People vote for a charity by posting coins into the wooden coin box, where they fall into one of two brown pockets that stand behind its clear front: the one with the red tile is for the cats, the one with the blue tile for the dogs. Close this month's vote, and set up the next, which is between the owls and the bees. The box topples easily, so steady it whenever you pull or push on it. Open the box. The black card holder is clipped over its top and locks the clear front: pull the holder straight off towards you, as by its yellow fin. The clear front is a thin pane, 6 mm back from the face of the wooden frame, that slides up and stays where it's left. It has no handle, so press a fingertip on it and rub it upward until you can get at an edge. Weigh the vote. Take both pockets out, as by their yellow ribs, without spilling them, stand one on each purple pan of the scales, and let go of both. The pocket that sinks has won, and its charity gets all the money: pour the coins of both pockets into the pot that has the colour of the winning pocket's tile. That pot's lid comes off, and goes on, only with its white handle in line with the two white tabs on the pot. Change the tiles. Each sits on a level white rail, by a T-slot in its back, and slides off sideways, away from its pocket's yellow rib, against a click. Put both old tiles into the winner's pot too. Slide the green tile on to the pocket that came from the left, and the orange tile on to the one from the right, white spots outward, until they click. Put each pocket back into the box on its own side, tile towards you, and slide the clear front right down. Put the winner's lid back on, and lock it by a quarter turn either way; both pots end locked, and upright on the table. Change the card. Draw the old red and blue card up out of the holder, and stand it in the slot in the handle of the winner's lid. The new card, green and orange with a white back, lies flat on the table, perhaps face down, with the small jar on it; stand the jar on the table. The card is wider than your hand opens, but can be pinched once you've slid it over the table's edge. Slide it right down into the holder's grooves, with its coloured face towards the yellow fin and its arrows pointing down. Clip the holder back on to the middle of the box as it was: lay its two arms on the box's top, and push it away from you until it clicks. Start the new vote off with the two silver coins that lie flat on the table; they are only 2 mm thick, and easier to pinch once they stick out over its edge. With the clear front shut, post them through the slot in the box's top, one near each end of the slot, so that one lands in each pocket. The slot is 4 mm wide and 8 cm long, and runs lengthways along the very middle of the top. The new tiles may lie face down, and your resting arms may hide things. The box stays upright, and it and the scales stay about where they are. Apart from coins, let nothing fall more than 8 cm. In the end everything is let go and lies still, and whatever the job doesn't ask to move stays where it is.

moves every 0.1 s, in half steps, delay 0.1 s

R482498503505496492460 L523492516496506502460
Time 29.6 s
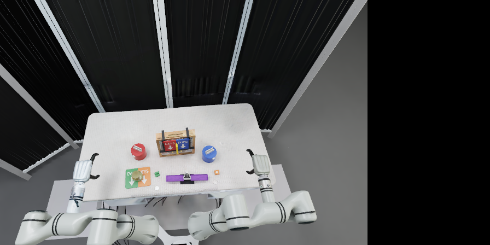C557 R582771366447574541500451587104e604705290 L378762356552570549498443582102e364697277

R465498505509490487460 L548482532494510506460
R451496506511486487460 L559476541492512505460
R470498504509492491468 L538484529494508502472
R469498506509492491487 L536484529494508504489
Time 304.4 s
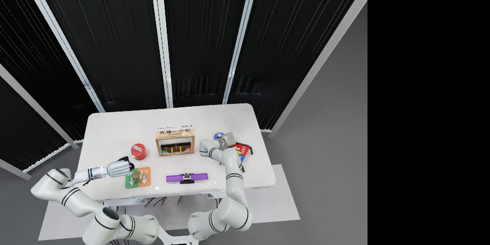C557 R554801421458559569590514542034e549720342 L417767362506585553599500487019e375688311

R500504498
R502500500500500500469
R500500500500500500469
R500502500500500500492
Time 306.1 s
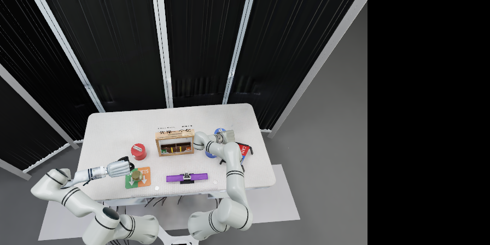C557 R550781416473556578596516521014e546711345 L417767362506585553599500487019e375688311

R460492445498526498492
R466506447496520498492
R471506458496516498492
R479508464496512498492
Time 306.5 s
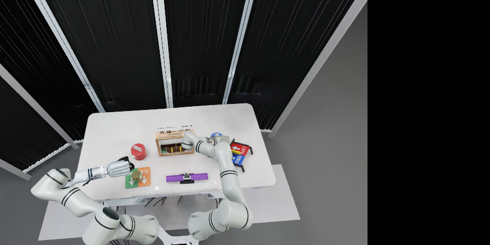C557 R544780406487557581599515505014e537711346 L417767362506585553599500487019e375688311

R478510470498510500492
R486506475498508500492
R488504479498506500492
R491504483500506498492
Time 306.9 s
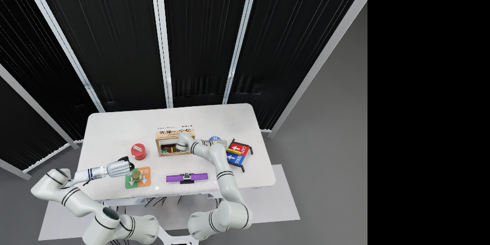C557 R541781401492559581599515499014e532713345 L417767362506585553599500487019e375688311

R491504485
R491504487498504500492
R491504487498506500492
R491504487
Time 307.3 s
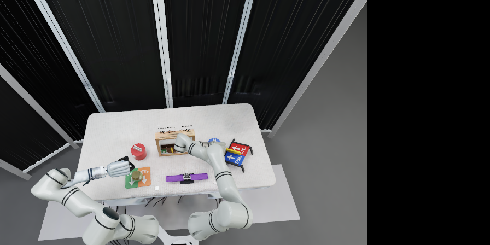C557 R540782398495559581599514496014e530714344 L417767362506585553599500487019e375688311

R493502489
R496500496
hold
hold
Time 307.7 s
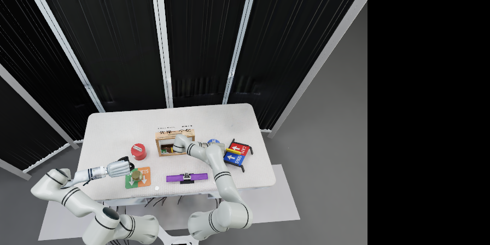C557 R539782397495559581599514495014e529715344 L417767362506585553599500487019e375688311

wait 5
R498510498
R498518498500502500492
R496518500
R496510502
R498510502
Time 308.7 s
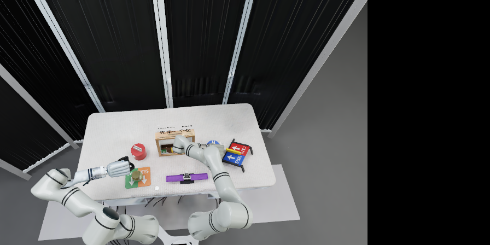C557 R538785397496559581599514494014e527716343 L417767362506585553599500487019e375688311

R500510502
R500514502
R500514500
R500508500
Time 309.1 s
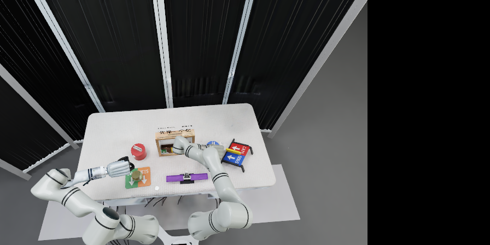C557 R538788397496559581599514494014e526717342 L417767362506585553599500487019e375688311

hold
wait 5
R500502500500500500515
R500502500500500500515
R498502500500500500510
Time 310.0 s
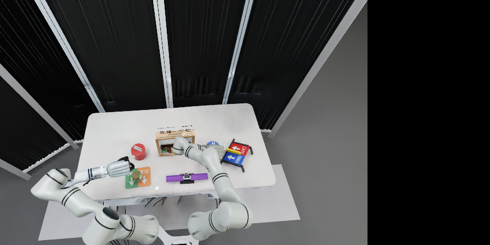C557 R538788397496559581599514494017e526718342 L417767362506585553599500487019e375688311

hold
hold
hold
R500496500
R502492500498498500500
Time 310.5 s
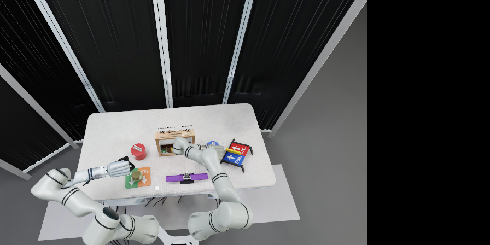C557 R538788397496559581599514495018e527718342 L417767362506585553599500487019e375688311

R506492500498484496500
R506494500501470490500
R510496499501466486500
R510494501501466486500
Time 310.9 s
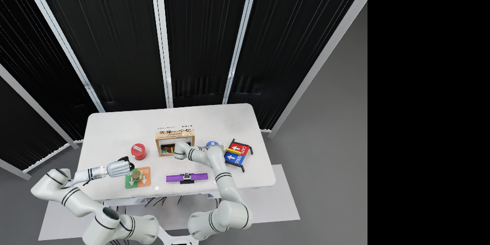C557 R537788397484560578599509513018e533718343 L417767362506585553599500487019e375688311

R510494503503466486500
R510494503505466486500
R510496501503466490500e538482507
R510496503502466494500e542476507
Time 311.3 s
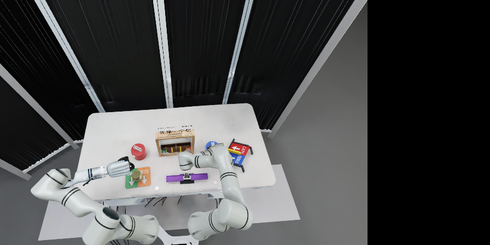C557 R538788397468560573592502538018e542716344 L417767362506585553599500487019e375688311

R508496503502464496500
R506496502502464498500
R508496503500464498500
R508496505500464500500
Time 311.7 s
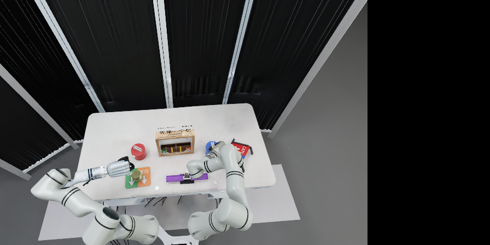C557 R538788397451561562579500562018e552712345 L417767362506585553599500487019e375688311

R506496504502464500500
R506496502502464500500
R506496502502462498500
R506496502502462498500
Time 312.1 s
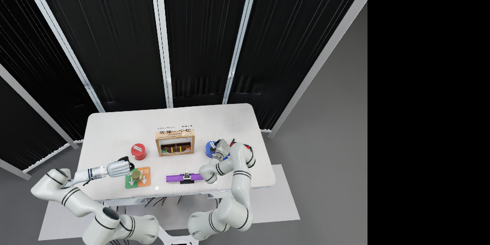C557 R538788397436560547559500581018e562706343 L417767362506585553599500487019e375688311

R504496502500464500500
R504496500500464500500
R504498500500462498500
R504498500500462498500
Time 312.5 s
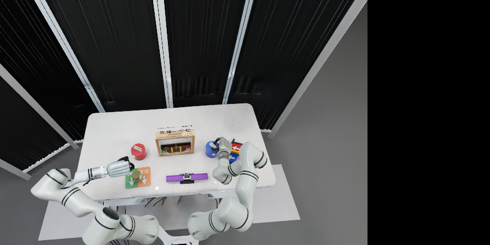C557 R538787397425560528535501594018e571700340 L417767362506585553599500487019e375688311

R504498502502462500500e546478474
R506498500502462500500e542482473
R506498498500462498500
R506500500500462496500
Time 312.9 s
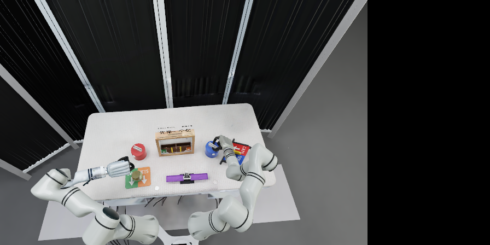C557 R538787397420559507509501600018e578696336 L417767362506585553599500487019e375688311

R506500500500462496500
R506500498502462496500
R504500498502460496500
R504502498502460496500
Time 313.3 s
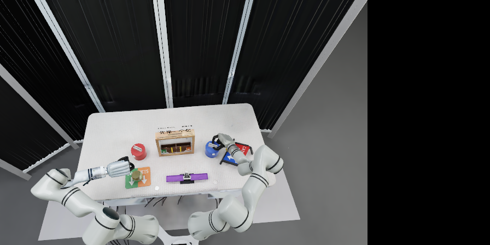C557 R538787398420559485482500598018e581695333 L417767362506585553599500487019e375688311

R502504496502476496480
R500506494500490496480
R498502496500498500492
R498504498500500498492
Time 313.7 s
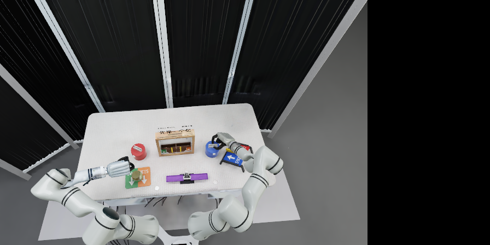C557 R538787398423560478472500596014e581696333 L417767362506585553599500487019e375688311

R498504498500500500492
R500504496
R500504496
R500504496
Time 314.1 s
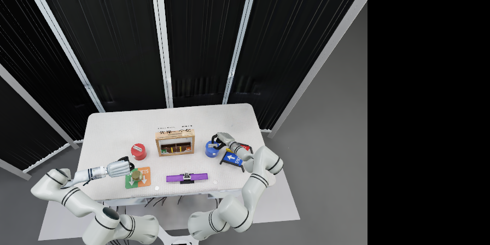C557 R538787398423560478472499596014e581696333 L417767362506585553599500487019e375688311

R500504496
R500504496
R500504496
R500504496
R500504496
R500504496
R496496494500496500492
R495488490500492500492
R488488479500478500492
R482490475502470500492
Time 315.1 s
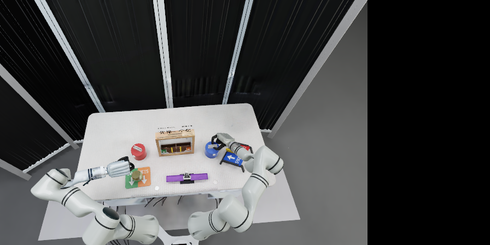C557 R537786395424559472466501594014e581695333 L417767362506585553599500487019e375688311

R483494481504474498492
R483496483502480500492
R485494485502482502492
R485494487502482502492
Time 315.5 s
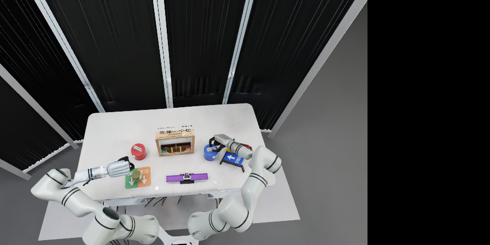C557 R535786391430560461452501588014e580696335 L417767362506585553599500487019e375688311

R487494489502484500492
R489494489502486500492
R490500493502492502492
R494506498
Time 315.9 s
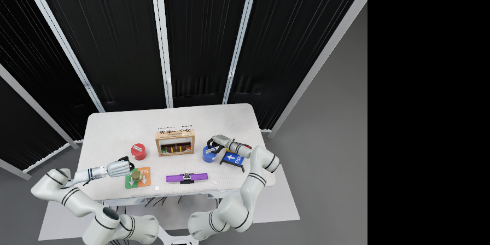C557 R533787389434560456445500583014e579698335 L417767362506585553599500487019e375688311

R496504498
hold
hold
hold
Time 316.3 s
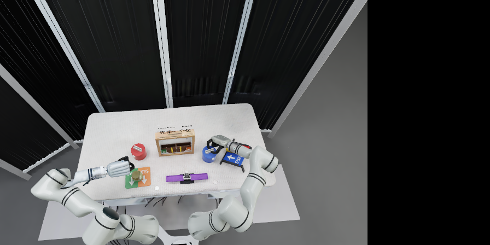C557 R533787389433560456445500583014e578699335 L417767362506585553599500487019e375687311

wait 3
R498500498500498500524 L524480502498502498478
R498500498500498500524 L546462502498504498478
R500500498500498500513 L556450504498504498500
L534468505
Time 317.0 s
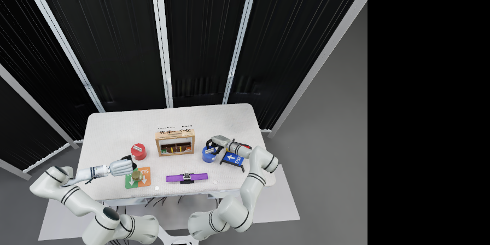C557 R533788389433560455444500583026e578699335 L424761361509586551599499485000e377681312

L533468509498500500500
L545462510494500502500
L555450514494500500500
L533468511
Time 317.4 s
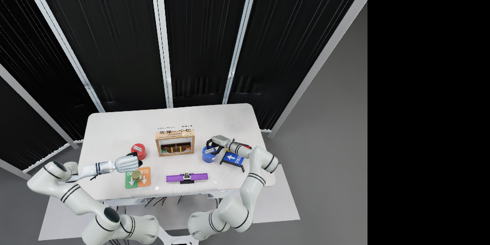C557 R532787389434560455444500583026e578698335 L433754363509587548599498485000e380672313

R500468500 L545460520494498500500
R500436500 L568444531486498499500
R500450506 L571436538488498497500
R502484504 L557450535490496499500
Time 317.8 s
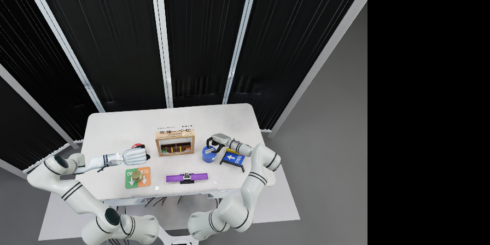C557 R532779389433560455444499583026e579693335 L445744368510591540599495487000e386664314

L552458530490496499500
L534470521
L532470521494498500500
L542464525488496499500
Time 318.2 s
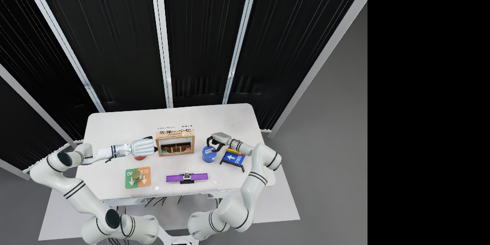C557 R532779389433560455444499583026e579691335 L452738373509594533599493490000e392657314

L554452532492496497500
L534470523
L532470523494498500500
L542464527488496499500
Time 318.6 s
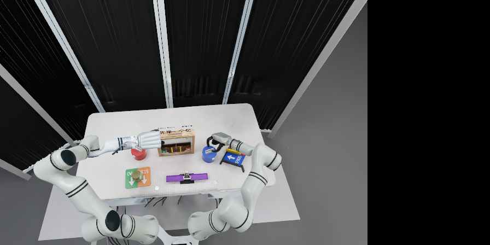C557 R532779389433560455444499583026e579691335 L461731377510596526599491494000e397654315

L554454532492498499500
L534470521
L534474525494498500500
L542470531486494499500
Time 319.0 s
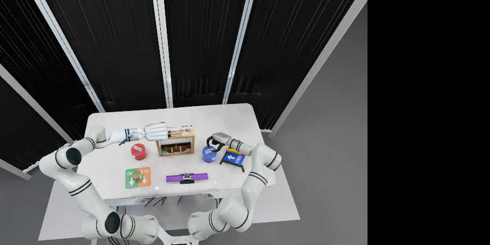C557 R532779389433560455444499583026e579691335 L469724383511597520599490497000e402651316

L547464536490496499500
L530480522
L520496524494496500500
L516500529490494499500
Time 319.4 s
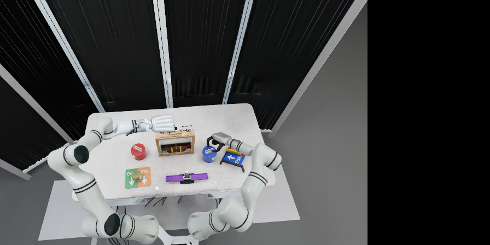C557 R532779389433560455444499583026e579691335 L476719388511598513599488500000e408651319

L516500531492494499500
L514500523494496500500
L511502519496496502500
L509500515496498502500
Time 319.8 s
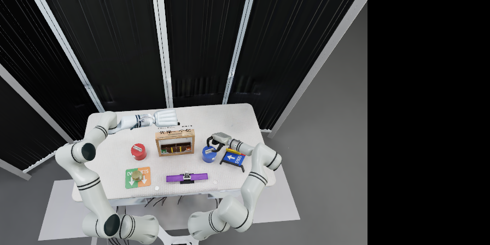C557 R532779389433560455444499583026e579691335 L479719393512599509599488505000e411653322

L507500513496498500500
L507500513
L507502513496498500500
L507500513
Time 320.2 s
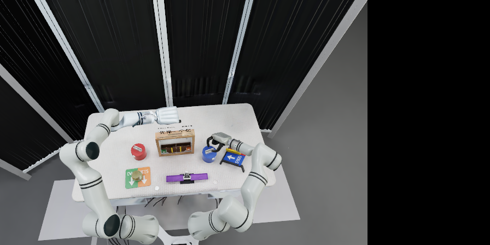C557 R532779389433560455444499583026e579691335 L480719396512599506599488507000e413654324

L506502506
hold
hold
hold
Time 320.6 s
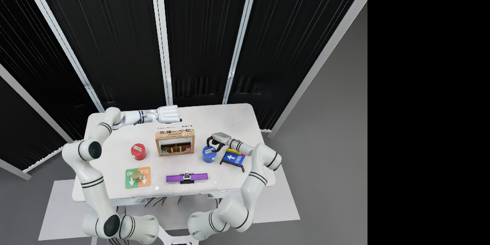C557 R532779389433560455444499583027e579691335 L481719397512599506599488507000e414655325

hold
L500506500
L500512500
L500512498
L498512498
L500514500
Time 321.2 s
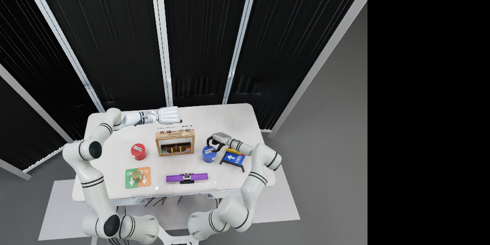C557 R532779389433560455444499583027e579691335 L481721397511599506599488506000e414655325

L500514500
L500512500
L500512500
L498512500
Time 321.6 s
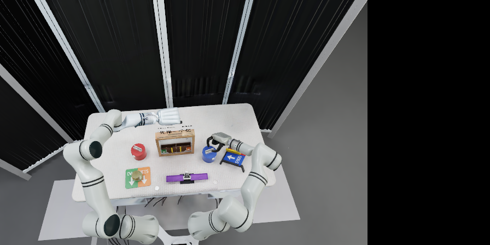C557 R532779389433560455444499583027e579691335 L481724397511599506599488507000e414656326

L498514500
L498516500
L500514500
L500514500
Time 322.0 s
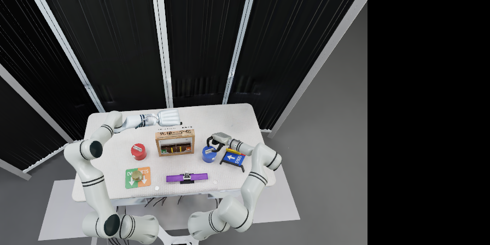C557 R532779389433560455444499583027e579691335 L481726397511599506599488507000e414658327

L498514500
L498514498
L498514498498498500500
L500516500
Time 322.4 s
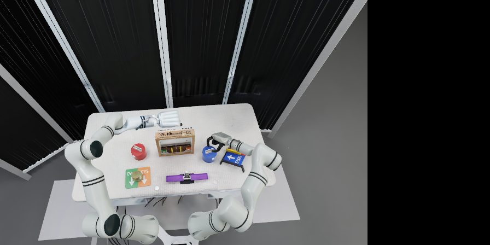C557 R532779389434560455444499583027e579691335 L481729397511599506599488507000e413659328

L500514500
L500514500
L498514500
L498514498
